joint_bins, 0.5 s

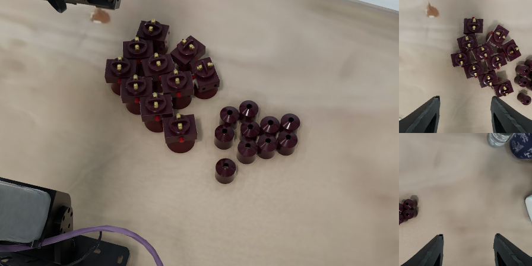R joints 5 67 72 -70 1 4, 259 -208 260, 44 2 -90, 2 -100 -1, 42. L joints 1 73 74 -72 2 -2, 265 228 240, 33 -2 -94, 4 -100 4, 45. Camera -117 2 711, 45 12 -89, 25 -97 0

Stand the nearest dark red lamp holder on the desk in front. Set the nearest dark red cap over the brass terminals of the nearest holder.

191 126 89 158 157 194 117 98 136 89 155 122 85 124
